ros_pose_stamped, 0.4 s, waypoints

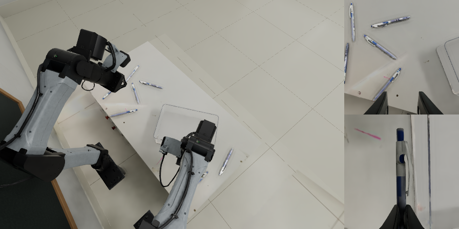R 276 -20 117, 0 31 -95, 84 51 17, 7. L 254 304 275, 47 13 -87, 26 -97 0, 30. Camera 134 -118 809, 29 33 -90, 75 -67 0
right_pose: {position: {x: 0.2758, y: -0.0204, z: 0.1169}, orientation: {x: -0.473, y: -0.867, z: -0.138, w: 0.073}}
right_gripper: {position: 0.0072}
left_pose: {position: {x: 0.2537, y: 0.3045, z: 0.2751}, orientation: {x: -0.959, y: -0.125, z: -0.251, w: 0.034}}
left_gripper: {position: 0.0296}

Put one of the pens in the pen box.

right_pose: {position: {x: 0.3189, y: -0.0322, z: 0.1569}, orientation: {x: -0.700, y: -0.707, z: -0.094, w: -0.038}}
right_gripper: {position: 0.0028}
left_pose: {position: {x: 0.2536, y: 0.3047, z: 0.2751}, orientation: {x: -0.958, y: -0.127, z: -0.253, w: 0.034}}
left_gripper: {position: 0.0302}
